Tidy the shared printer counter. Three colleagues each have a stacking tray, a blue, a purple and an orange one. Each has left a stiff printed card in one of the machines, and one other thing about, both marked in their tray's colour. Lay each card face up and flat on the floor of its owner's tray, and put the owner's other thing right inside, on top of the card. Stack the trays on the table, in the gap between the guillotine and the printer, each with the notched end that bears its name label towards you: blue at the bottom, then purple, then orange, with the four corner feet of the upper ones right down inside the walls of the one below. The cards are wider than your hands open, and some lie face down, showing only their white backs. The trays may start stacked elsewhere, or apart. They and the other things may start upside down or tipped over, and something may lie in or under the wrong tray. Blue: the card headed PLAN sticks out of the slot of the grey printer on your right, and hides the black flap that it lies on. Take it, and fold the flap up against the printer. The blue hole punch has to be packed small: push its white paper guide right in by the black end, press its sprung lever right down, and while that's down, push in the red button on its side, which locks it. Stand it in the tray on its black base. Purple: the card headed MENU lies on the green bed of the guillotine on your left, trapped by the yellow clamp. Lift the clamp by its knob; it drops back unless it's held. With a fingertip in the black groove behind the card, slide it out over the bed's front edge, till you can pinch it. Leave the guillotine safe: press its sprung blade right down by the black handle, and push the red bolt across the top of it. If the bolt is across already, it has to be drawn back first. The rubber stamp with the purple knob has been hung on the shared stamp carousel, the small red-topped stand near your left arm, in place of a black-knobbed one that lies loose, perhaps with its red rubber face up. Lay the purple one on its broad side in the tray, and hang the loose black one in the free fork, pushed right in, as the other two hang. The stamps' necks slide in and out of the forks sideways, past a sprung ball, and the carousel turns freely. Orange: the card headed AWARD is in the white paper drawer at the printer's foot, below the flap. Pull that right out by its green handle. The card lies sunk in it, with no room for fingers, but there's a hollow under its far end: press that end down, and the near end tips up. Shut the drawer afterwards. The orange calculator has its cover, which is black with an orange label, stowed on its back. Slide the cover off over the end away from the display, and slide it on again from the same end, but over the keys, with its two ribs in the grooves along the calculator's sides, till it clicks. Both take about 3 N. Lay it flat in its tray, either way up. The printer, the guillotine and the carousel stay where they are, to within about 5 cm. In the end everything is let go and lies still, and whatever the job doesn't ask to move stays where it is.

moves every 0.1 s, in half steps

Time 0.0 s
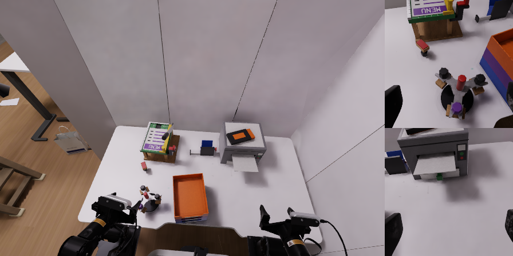C552 R580682298502549587600505495100 L443681308527558577595496469100

R491492517486494511460
R483486534469486523460
R466482555457484526460
R457482568453486523460
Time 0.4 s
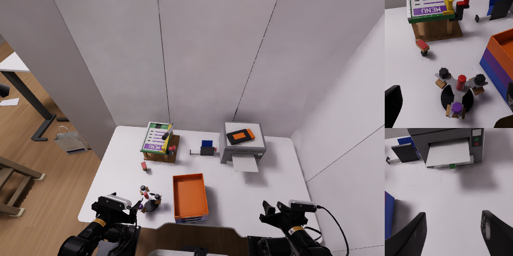C552 R576681303489564576599516500044 L443681308527558577595496469100

R452488568459488513472
R440494564466488509489
R410506568464490503500
R389516576464494494500
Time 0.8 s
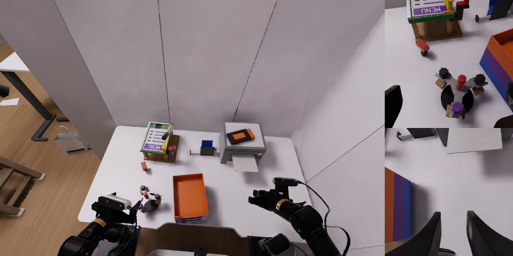C552 R563682313480581556598521505024 L443681308527558577595496469100

R366530568467494487500
R352542556471492482500
R345556529481492479500
R345564513487490478500
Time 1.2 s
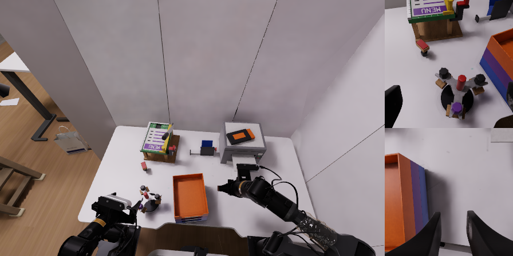C552 R539691320487592538599511507024 L443681308527558577595496469100

R362566496492492479500
R379560488497494483500
R414546488502494487500
R441532491502496492500
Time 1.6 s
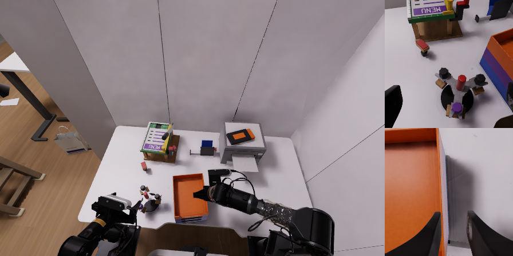C552 R520701318495594534599501511024 L443681308527558577595496469100

R468516498504498495500
R486504504
R494500506
R495498508
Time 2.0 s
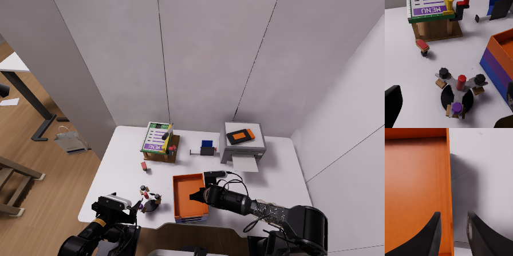C552 R518703317496594534599500511024 L443681308527558577595496469100

R495498508
R497498507
R499498505
hold
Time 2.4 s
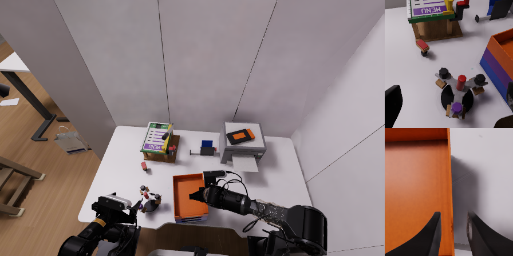C552 R517703318497594535599499512024 L443681308527558577595496469100

hold
hold
hold
R498522508
R496544516
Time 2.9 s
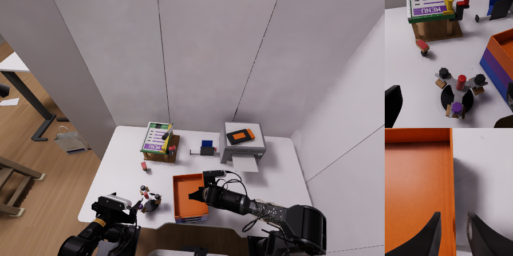C552 R516704318496593536599500512024 L443681308527558577595496469100

R498560520
R503566524
R505554520
R508542516
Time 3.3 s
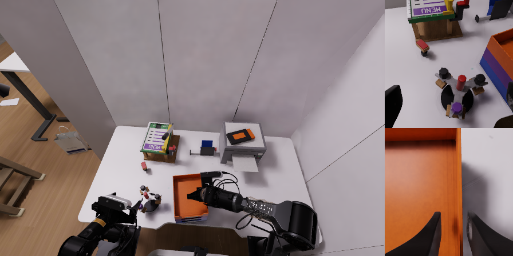C552 R515712321495593536599500513024 L443681308527558577595496469100

R508526509
R509516504
R510510501
R512508500
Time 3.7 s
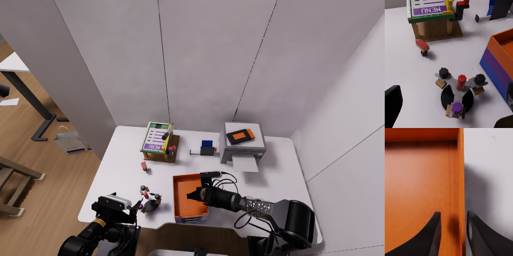C552 R515714322495593536599500513024 L443681308527558577595496469100

R512506500
R512506500
R510506501
R507504500
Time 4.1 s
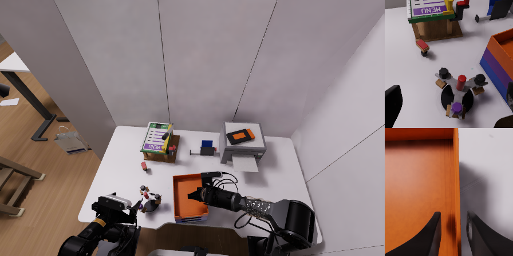C552 R516715322496593536599499512024 L443681308527558577595496469100

R504502500
hold
hold
hold
R500498500500500500476
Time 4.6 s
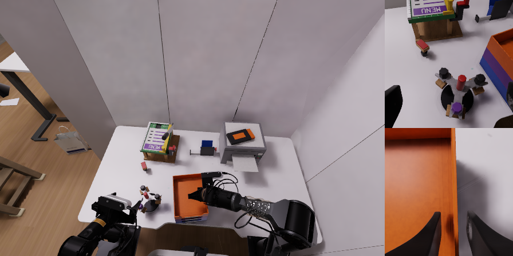C552 R516715322496593535599499512017 L443681308527558577595496469100

R500498500500500500476
R500498500500500500491
hold
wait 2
R500464500
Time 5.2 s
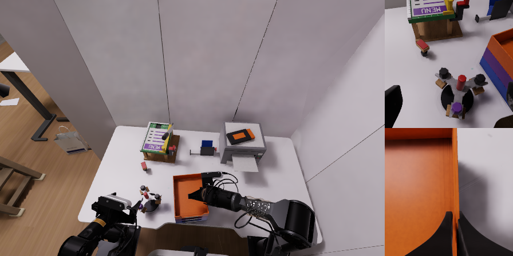C552 R516715322497593535599499512003 L443681308527558577595496469100

R500432500
R498414501
R496412500
R495442499
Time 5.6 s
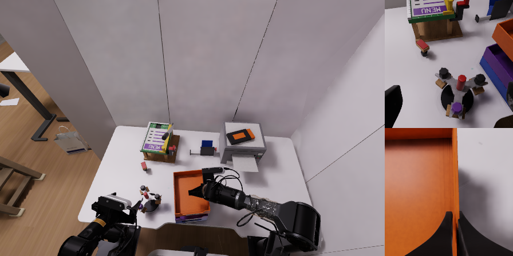C552 R517705323499594535599497512003 L443681308527558577595496469100

R493466497
R493482497
R492484498
R490484499501498506498
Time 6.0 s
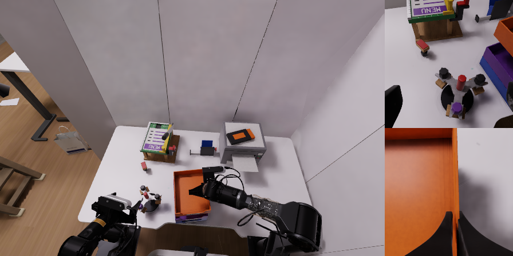C552 R517704322499594535599497512003 L443681308527558577595496469100

R490484499501498506498
R492486498
R495492499
R497496499
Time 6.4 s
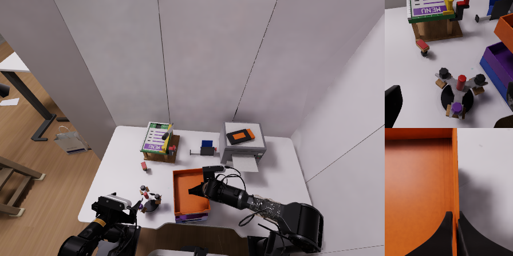C552 R517702322497593535599499512003 L443681308527558577595496469100

hold
hold
R526492485
R554486470500496500498
R604482447499494498498
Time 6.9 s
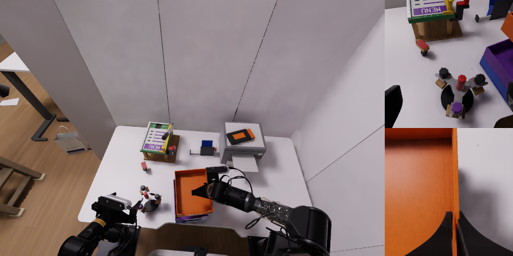C552 R521699320494593536599501513003 L443681308527558577595496469100

R636480431497492495498
R662494436497492495498
R675510447497492495498
R660530472499492494498
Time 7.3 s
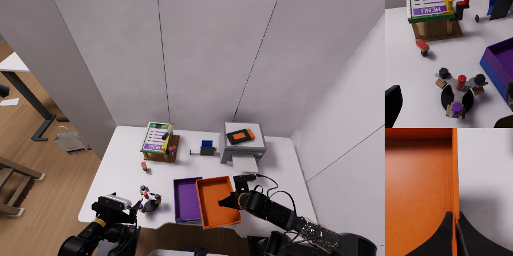C552 R547696310493593536598501517003 L443681308527558577595496469100

R641544490499490494498
R611550506497490495498
R588552515499488498498
R571552525501488502498
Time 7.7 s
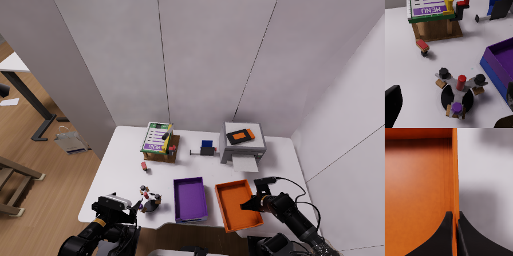C552 R566703310494594534598499520003 L443681308527558577595496469100

R568554532503488501498
R572562539503490501498
R579568543503490501498
R589580547500490500498
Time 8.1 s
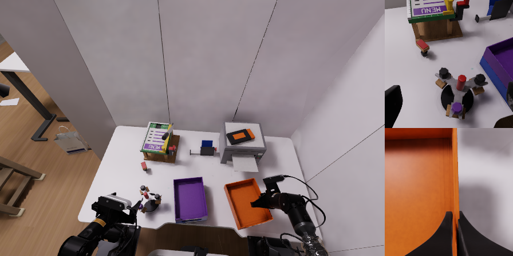C552 R581713316492594534597499525003 L443681308527558577595496469100

R597586549500490500498
R576590538501492502498
R551592523
R523588507
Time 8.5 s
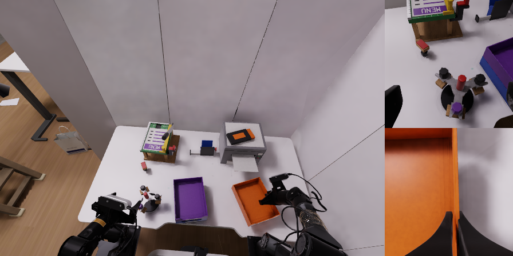C552 R593726323490593534595499531003 L443681308527558577595496469100

R506584499
R500568493
R499554491
R498536489
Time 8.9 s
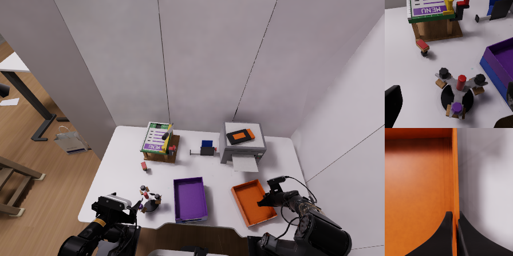C552 R593735324490593536595498531003 L443681308527558577595496469100

R496524486495504503498
R494516485495504503498
R492516484493504504498
R492516484493504504498
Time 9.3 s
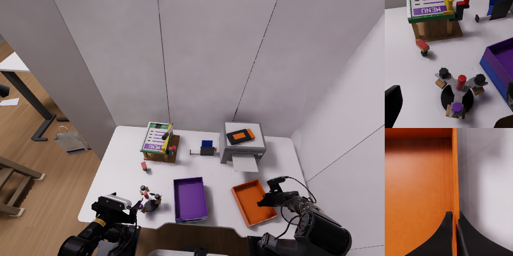C552 R594736324491593536595497531003 L443681308527558577595496469100

R492514484493502504498
R493512488495502503516
R495508491497502502516
R497504495498502501510
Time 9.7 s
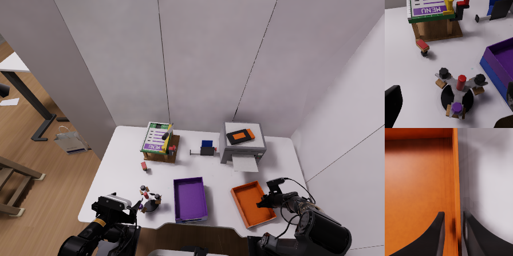C552 R593737323490593534595499530017 L443681308527558577595496469100

R498504497
hold
hold
hold
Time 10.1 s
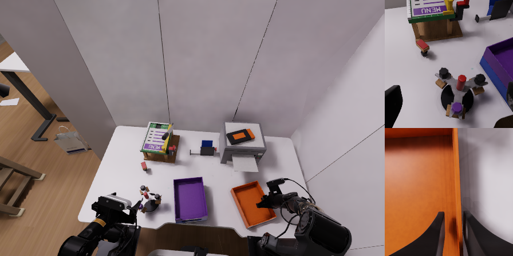C552 R593737322490594534596500529017 L443681308527558577595496469100

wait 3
R503472493
R503444486
R495410487498500504506
R487392489494498506506
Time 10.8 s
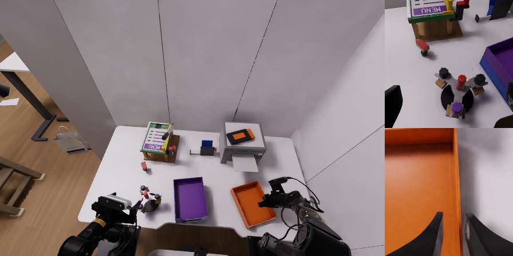C552 R593731321490593535596500529020 L443681308527558577595496469100

R449412512485500509500
R415440532477500512500
R387464542472504507500
R377474543472506503500
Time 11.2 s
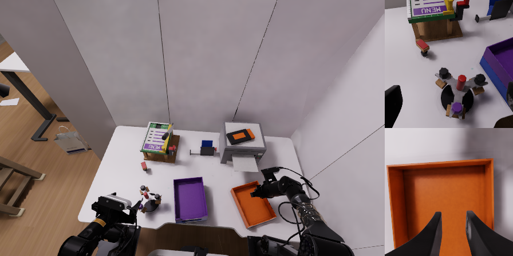C552 R578719327483596523595510528023 L443681308527558577595496469100

R365478532475510497500
R359480521479512492500
R352480506486514488500
R350480494492514486500
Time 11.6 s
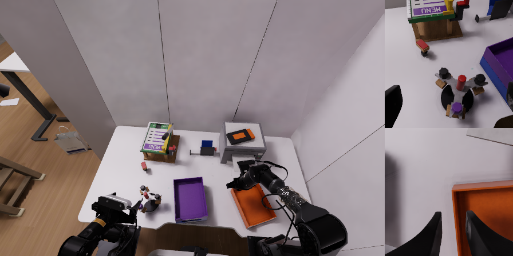C552 R556717330486598513597511524023 L443681308527558577595496469100

R349480478498516485500
R351480468503516486500
R367482461509516488500
R384484458511516491500
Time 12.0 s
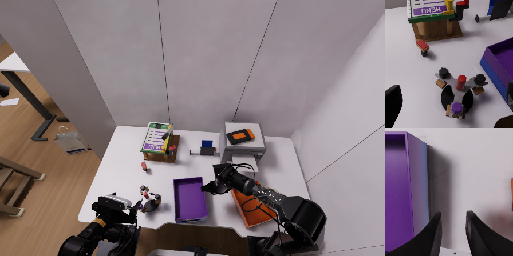C552 R529715325493599513598504517023 L443681308527558577595496469100

R418486465510512494500
R442488474509508495500
R472488489507504496500
R491490501505502497500
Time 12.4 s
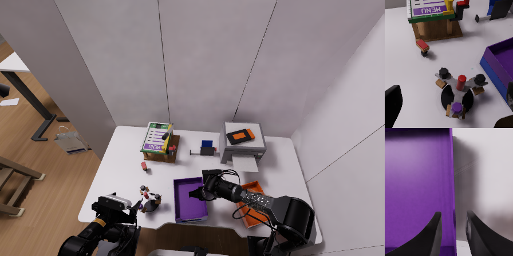C552 R517714319496599517599502511023 L443681308527558577595496469100

R501490506
R502492508
R502492508
R502492508
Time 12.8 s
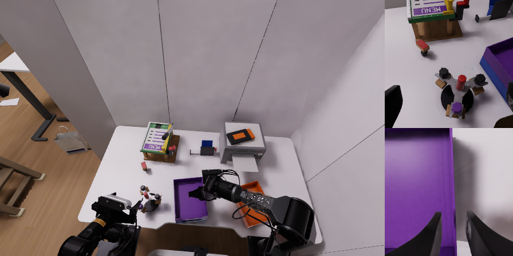C552 R517714319497598517599501511023 L443681308527558577595496469100

R501492506
R501494502
hold
hold
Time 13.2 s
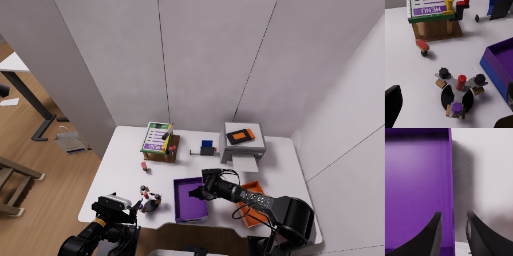C552 R517713320498598518599500512023 L443681308527558577595496469100

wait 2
R499522505
R499546510
R500564512
R497570511500498500500
R500558512
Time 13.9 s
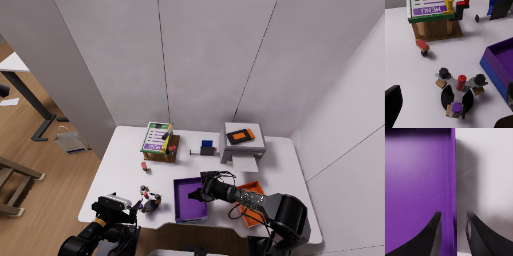C552 R517721320498598518599499513023 L443681308527558577595496469100

R502546511
R502530508
R503518505
R505510504
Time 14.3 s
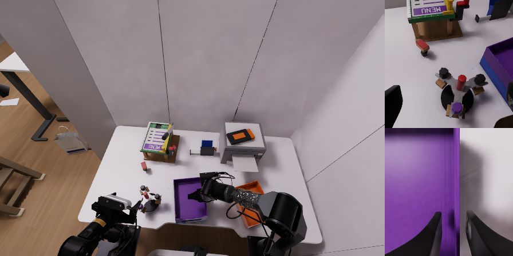C552 R516725321498598518599499514023 L443681308527558577595496469100

R507508503
R507508503
R504506502
R503504501
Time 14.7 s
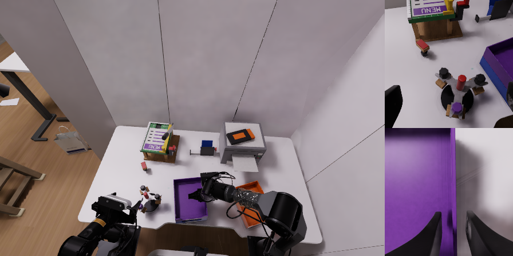C552 R517726322498598518599500513023 L443681308527558577595496469100

hold
hold
hold
hold
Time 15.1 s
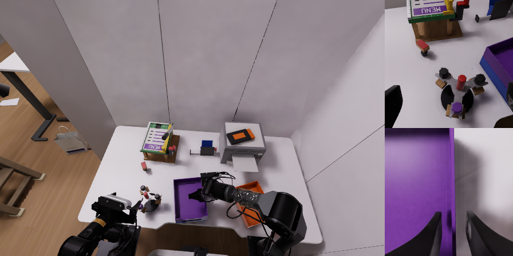C552 R517726322498598518599500513023 L443681308527558577595496469100

R500500500500500500477
R500500500500500500477
R500500500500500500491
hold
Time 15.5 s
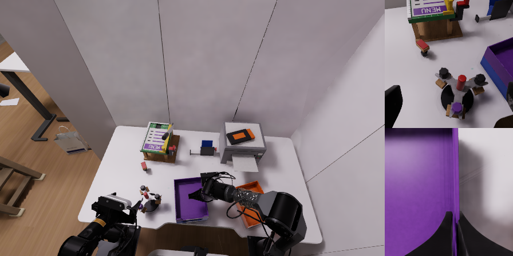C552 R517726322498598518599500513003 L443681308527558577595496469100

hold
hold
R500466500
R502432499
R500416500
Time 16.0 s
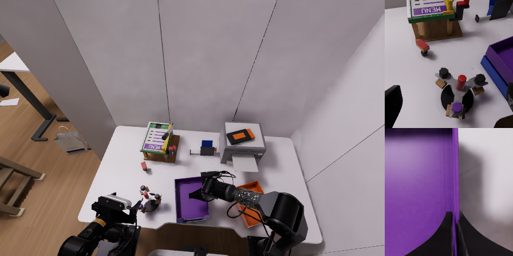C552 R518723322500598518599497513003 L443681308527558577595496469100

R493410500
R490436499501500506498
R490460499501500506498
R489476497501500506498
